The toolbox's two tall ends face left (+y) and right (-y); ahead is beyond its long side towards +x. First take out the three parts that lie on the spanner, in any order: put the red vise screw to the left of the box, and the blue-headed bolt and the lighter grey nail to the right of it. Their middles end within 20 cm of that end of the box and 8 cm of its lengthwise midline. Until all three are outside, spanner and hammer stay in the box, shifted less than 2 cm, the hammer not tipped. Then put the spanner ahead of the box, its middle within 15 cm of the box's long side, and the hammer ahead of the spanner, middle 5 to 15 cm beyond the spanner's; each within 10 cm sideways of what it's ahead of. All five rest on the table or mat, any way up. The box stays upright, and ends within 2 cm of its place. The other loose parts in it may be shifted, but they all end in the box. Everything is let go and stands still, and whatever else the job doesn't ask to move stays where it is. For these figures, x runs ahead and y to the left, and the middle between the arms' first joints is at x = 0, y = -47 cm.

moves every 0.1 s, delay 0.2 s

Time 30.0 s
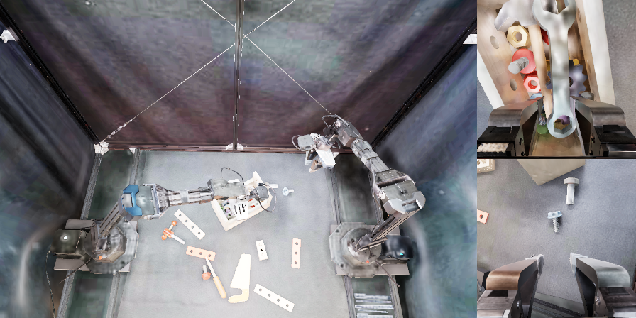C564 R576775379464589472518477404030 L505800349496600507475492597029

L502498500
L501498500
L502499500
L502499500
hold
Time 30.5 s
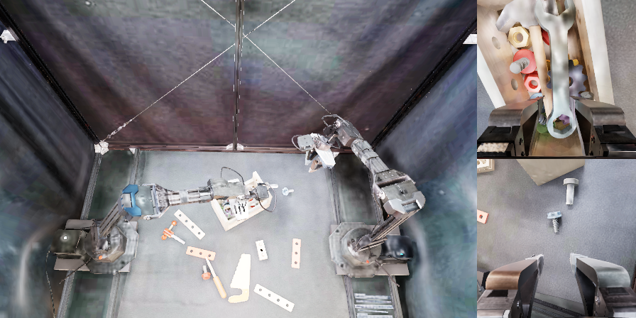C564 R576775379464589472518477404030 L505800349496600507475492597029

hold
L501499500501500500471
L500500500500500500471
L501500500500500500482
L501500500500500500483
L501500500500500500483
hold
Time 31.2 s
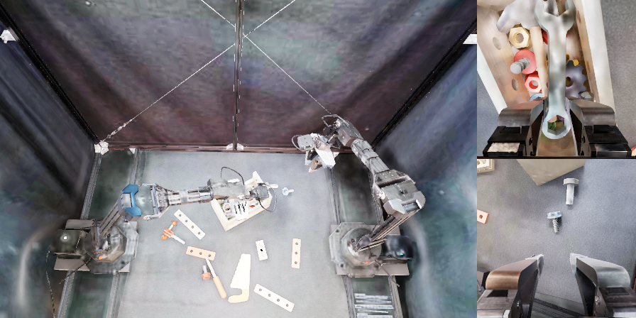C564 R576775379464589472519477404030 L505800349497600507475492597018

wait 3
L502493501
L504486502
L503474503
L499466503
L497453504
L497442505
L496432507499497497490
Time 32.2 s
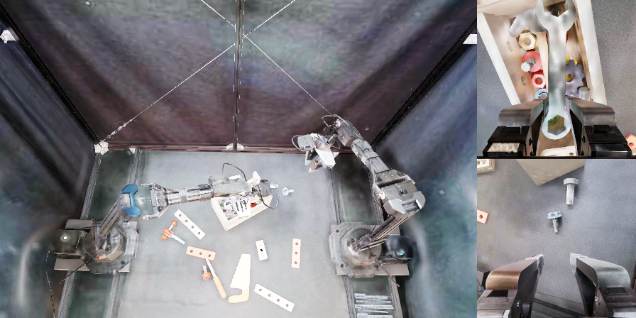C564 R576775379464589472519477404030 L506786349496600507475492597018

L494427508497495495490
L485441525496494493490
L477459543496494493490
L470489559496493493490
L468510564496492493490
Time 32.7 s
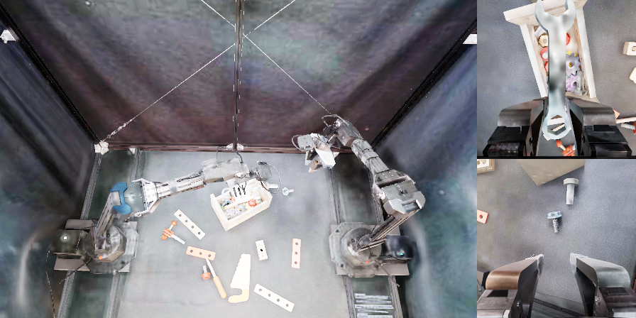C564 R576775379464589472519477404030 L503763356503600504470497595018

L472538551496493494490
L478556536495494494490
L488564516495495494490
L494565504496495495490
L497561497496496496490
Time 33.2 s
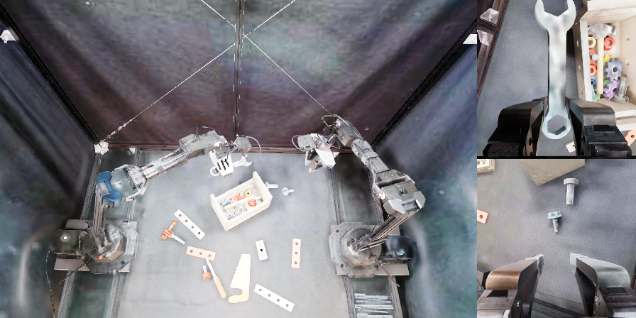C564 R576775379464589472519477404030 L493777378514599499461506592018

L497559496496497497490
L496556497496498500490
L494551499497498501490
L494544499
L493539498
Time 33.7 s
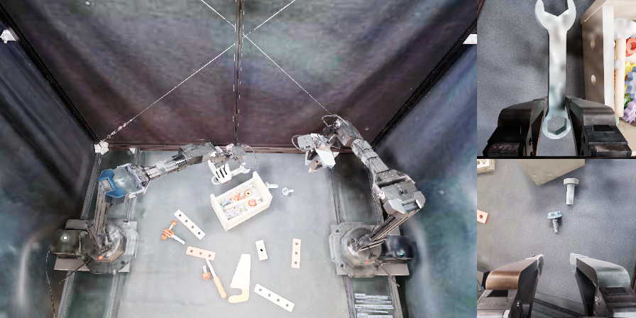C564 R576775379464589472519477404030 L494799377520598498458511590018

L493532498
L493527498498500502490
L493520498498500503490
L493514498498500503490
L493512498
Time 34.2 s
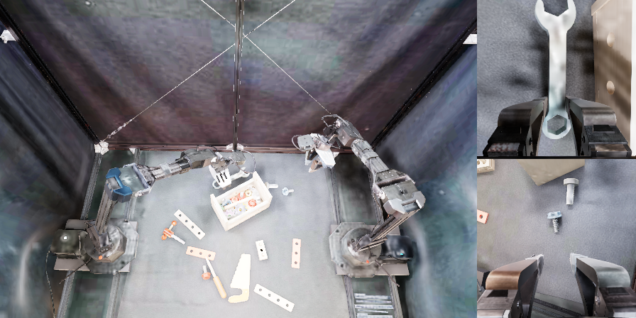C564 R576775379464589472519477404030 L494806377521598497458511590018

L493510498
L493510498
L494509498
L495507499
L495506498
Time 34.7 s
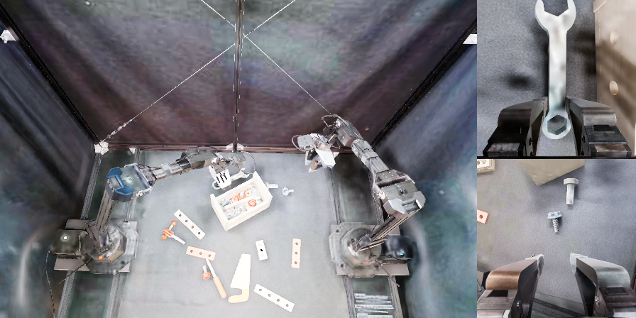C564 R576775379464589472519477404030 L493808377519598496458511590018

L497503500
L499502499
hold
hold
hold
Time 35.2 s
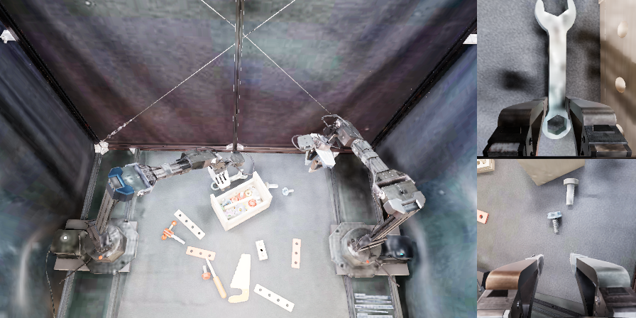C564 R576775379464589472519477404030 L492809376518598496458512590018

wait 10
L500500500500499499514
L500500500500500499507
L500499501500500500505
hold
L501499501
L501498501
hold
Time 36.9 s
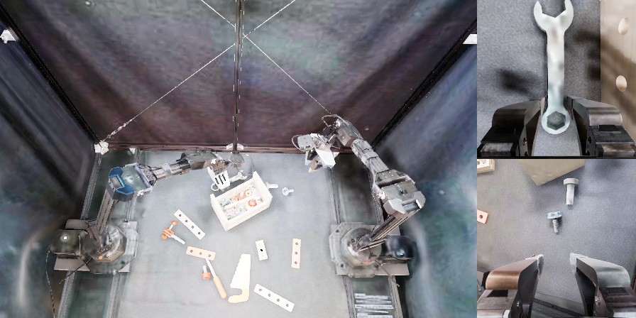C564 R576775379464589472519477404030 L492810376518598495458512590025

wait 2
L502486501
L501475501
L502454501501500500500
L503438501502500501500
L515431493504500504500
L524431486505501507500
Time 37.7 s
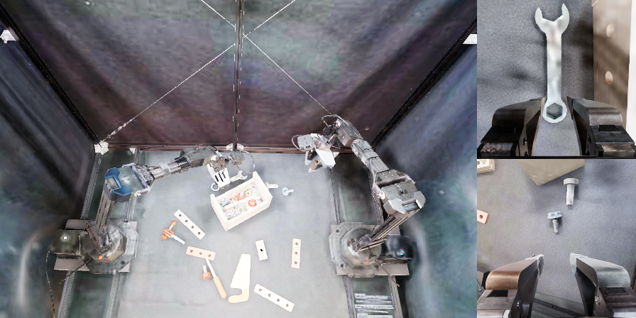C564 R576775379464589472519477404030 L492798377516599495457511590025

L540451471505503508500
L551471463504503509500
L552498462503503509500
L548510465503502509500
L537525474504501506500
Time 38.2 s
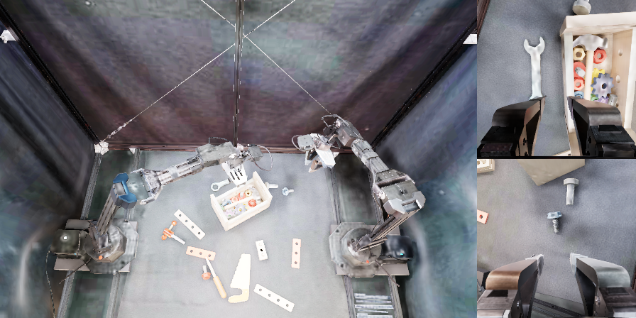C564 R576775379464589472519477404030 L508779367505600501457501590025

L529534482505501502500
L518538490504501502500
L510539497502500502500
L505534499500500503500
L502531501500499503500
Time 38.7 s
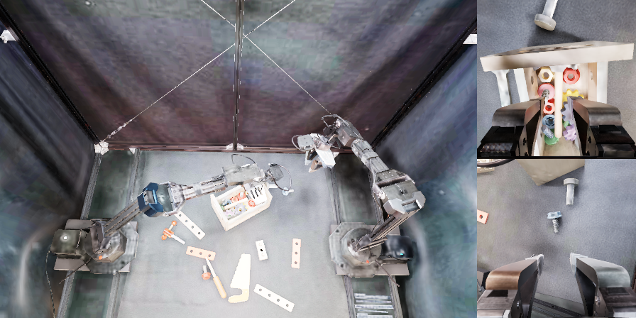C564 R576775379464589472519477404030 L520793358498600506459494591025

L501526501
L501521501
L500517500
L498515500
L498510499
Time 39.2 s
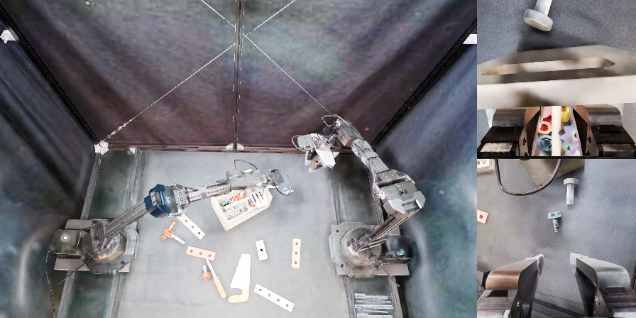C564 R576775379464589472519477404030 L521803359497600506459493591025

L498507500
L497505500
L498504500
L498505499
L497505499
L498505499
L498503499
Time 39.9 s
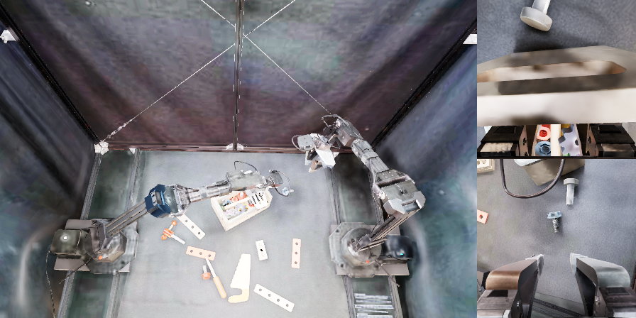C564 R576775379464589472519477404030 L521804359497600506459493591025

L497504499
L498504499500500501475
L498504499500500501475
L497505501499500502485
L498504499499500501488
L498505499499500501488
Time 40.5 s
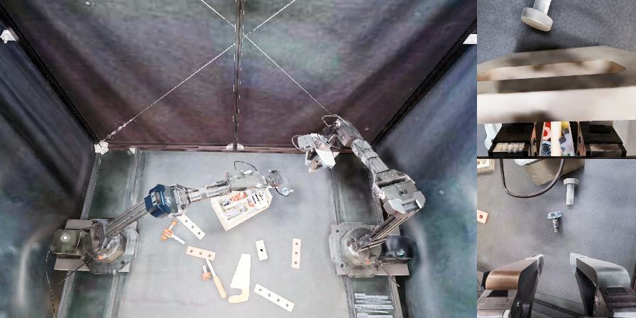C564 R576775379464589472519477404030 L521804359497600506459493591013

L498504499500500501488
L498504499
L498504499
L498503499
L498503499
L498503499
L498504499
L498504499
L498503499
L498504499
L499503499
L498505499
L498504499
L500497499
L503489499
L502475499
L503462498500501498490
L503446497502501494490
L504432496503501491490
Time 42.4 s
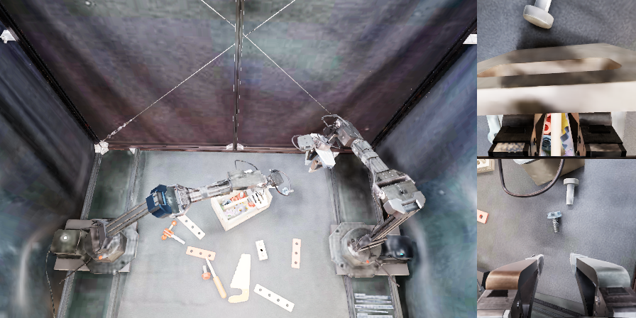C564 R576775379464589472519477404030 L520801359493600505458493591013

L504415495504502487490
L503412492505504486490
L492422506505505489490
L480436519504506494490
L466467540501505501490
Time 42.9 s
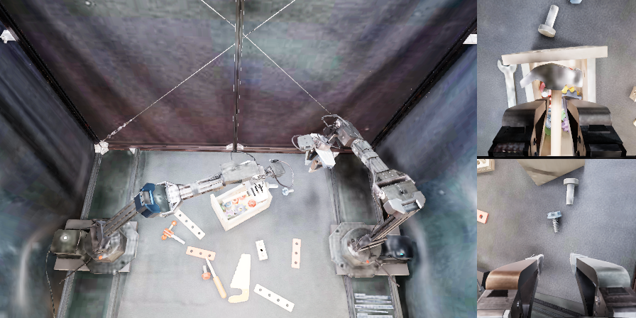C564 R576775379464589472519477404030 L519772358507599510462494592013

L457490557498503505490
L453505564498502505490
L454508564499503502490
L458513558500504498490
L462518554501504496490
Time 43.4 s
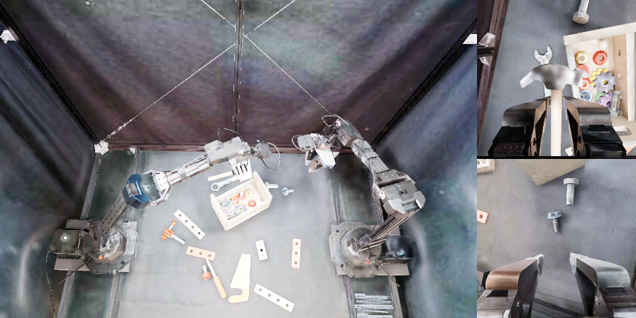C564 R576775379464589472519477404030 L503772379501600507468494595013

L473530541502503495490
L482540528502503495490
L493542513502503496490
L499541503502503496490
L502537500501502497490
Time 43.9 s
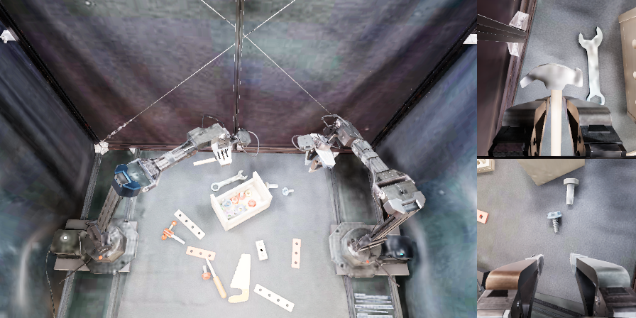C564 R576775379464589472519477404030 L491789396504600507472494596013

L502536499
L502532499
L501528499
L502520499
L502516499
